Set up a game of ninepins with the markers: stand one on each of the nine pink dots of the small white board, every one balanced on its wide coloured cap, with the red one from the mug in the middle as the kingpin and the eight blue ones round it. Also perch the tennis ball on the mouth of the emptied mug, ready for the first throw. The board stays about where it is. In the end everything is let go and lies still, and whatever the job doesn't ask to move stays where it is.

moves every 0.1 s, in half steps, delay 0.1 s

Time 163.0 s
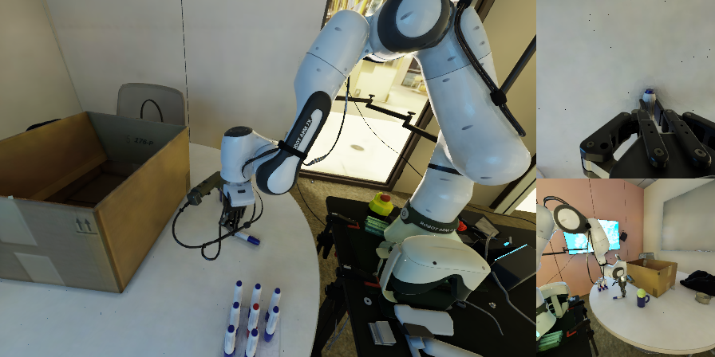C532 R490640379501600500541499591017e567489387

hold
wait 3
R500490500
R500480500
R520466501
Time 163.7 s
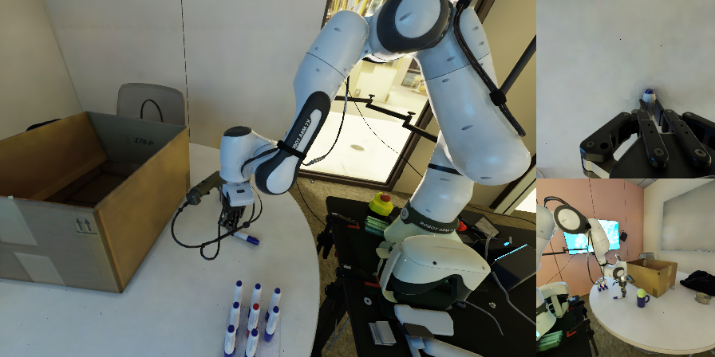C532 R490640379501600500542499591017e567489387

R542452503501500502490
R574436494508502503490
R600422485514502507490
R613414463520502514490
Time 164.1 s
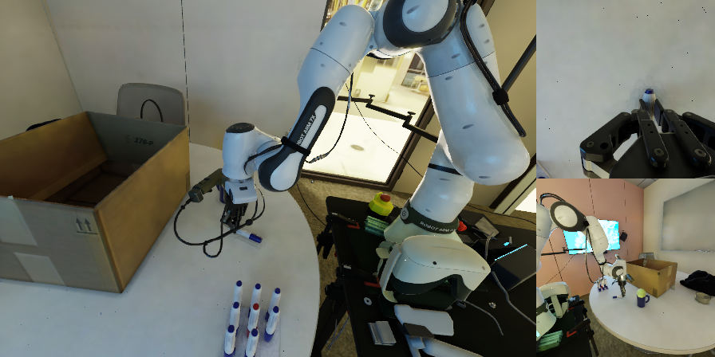C532 R491638379501600501542499591017e568487387

R617412449524502519490
R611416439524502522490
R601420434522502523490
R590426430521502524490
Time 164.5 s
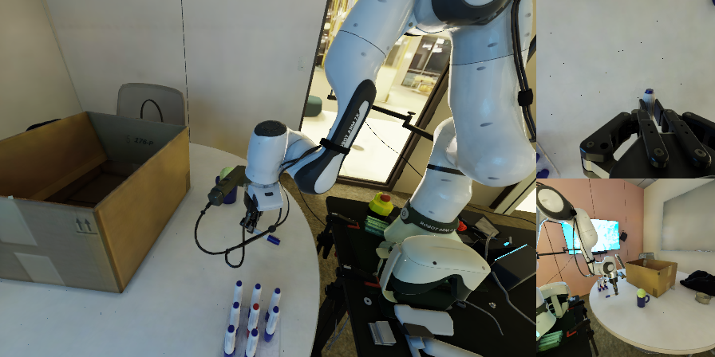C532 R507628372495599514542489590017e579474376

R580430428518502527490
R578432416519502531490
R579432405520504533490
R585430387527504540490
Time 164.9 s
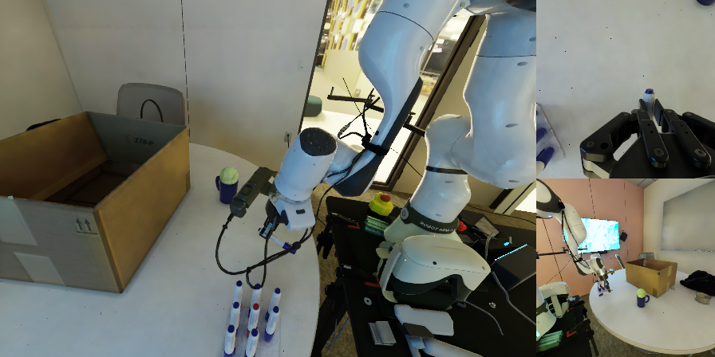C532 R517621361483595527543483589017e589467365

R587426372532502546490
R583426360536500554490
R577428354535498559490
R566438359532496562490
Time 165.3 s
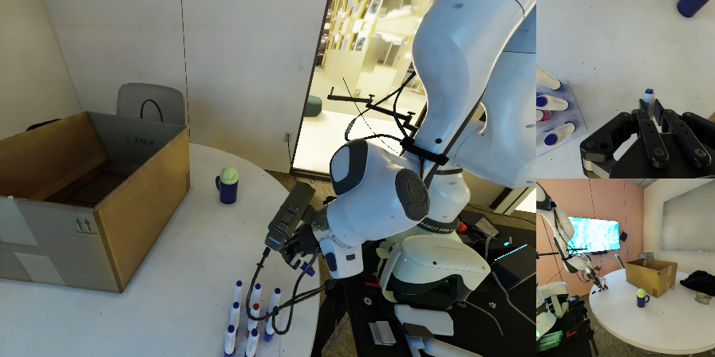C532 R527613341464583543548477585017e600463355

R552448365529496562490
R535464375525494563490
R522480378523494560490
R508502390519494555490
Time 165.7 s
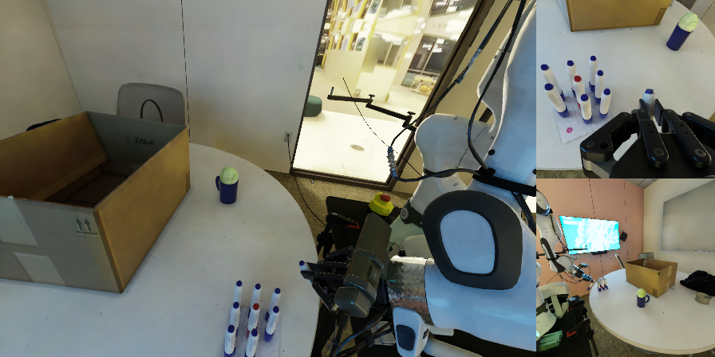C532 R535604323440560553552479583017e606463345

R500514399518492551490
R491524413515492551490
R485528421515492551490
R478532432513490549490
